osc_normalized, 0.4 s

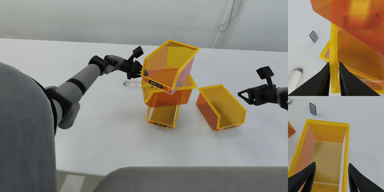R 519 -396 220, 74 24 -62, 31 -95 0, 50. L 640 50 239, 13 -86 -49, -99 -15 -1, 13. Base. Camera 65 59 671, 70 0 -72, 0 -100 0

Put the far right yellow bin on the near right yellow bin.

[-0.063, -0.135, -0.117, -0.008, -0.023, -0.078, -0.12, 0.000, 0.000, 0.000, 0.000, 0.000, 0.000, 1.00, 0.000, 0.000, 0.000]
